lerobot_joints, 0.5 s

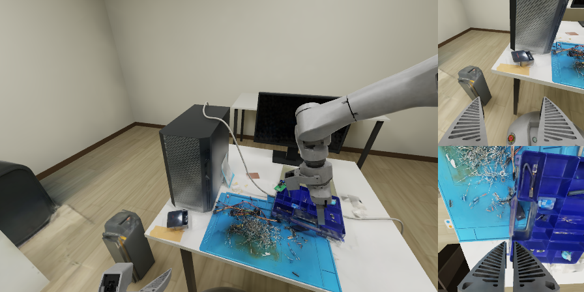R joints 43 -38 -137 -104 58 -69 37, 301 -337 104, -10 -30 -95, 94 -35 1, 13. L joints 143 0 1 -158 1 35 1, 147 233 67, 76 2 -65, 2 -100 -1, 119. Base. Camera -115 24 641, 87 0 -50, 0 -100 0
{"right_j1.pos": 43.5, "right_j2.pos": -38.0, "right_j3.pos": -137.4, "right_j4.pos": -103.7, "right_j5.pos": 58.3, "right_j6.pos": -68.8, "right_j7.pos": 36.9, "right_grip.pos": 11, "left_j1.pos": 142.9, "left_j2.pos": -0.4, "left_j3.pos": 1.0, "left_j4.pos": -157.7, "left_j5.pos": 1.0, "left_j6.pos": 35.1, "left_j7.pos": 1.2, "left_grip.pos": 99, "forward.pos": 0.0, "left.pos": 0.0, "turn_left.pos": 0.0}

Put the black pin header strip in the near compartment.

{"right_j1.pos": 43.0, "right_j2.pos": -36.2, "right_j3.pos": -136.3, "right_j4.pos": -104.4, "right_j5.pos": 70.8, "right_j6.pos": -71.2, "right_j7.pos": 27.0, "right_grip.pos": 11, "left_j1.pos": 142.9, "left_j2.pos": -0.4, "left_j3.pos": 1.0, "left_j4.pos": -157.7, "left_j5.pos": 1.0, "left_j6.pos": 35.1, "left_j7.pos": 1.2, "left_grip.pos": 99, "forward.pos": -0.2, "left.pos": -0.2, "turn_left.pos": 0.0}
